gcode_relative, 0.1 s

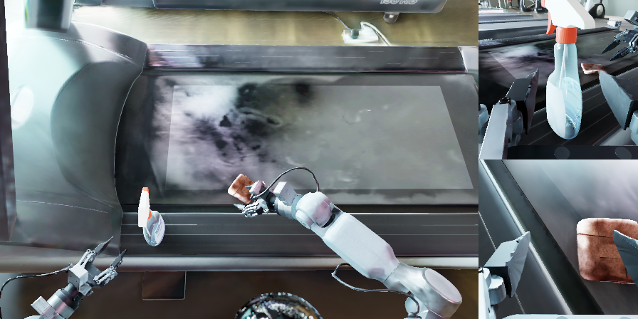R 561 21 86, 41 66 -62, 85 -53 0, 72. L 368 378 188, 80 -60 -6, -60 -80 0, 54. Camera 50 56 1280, 48 -2 -88, -1 -100 2

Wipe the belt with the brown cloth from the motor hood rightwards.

T1 G91 G1 X1.6 Y-2.2 Z-1.4 A-0.2 B0.0 C-0.6 S71.6
T2 G91 G1 X0.0 Y0.0 Z0.0 A0.0 B0.0 C0.0 S55.3
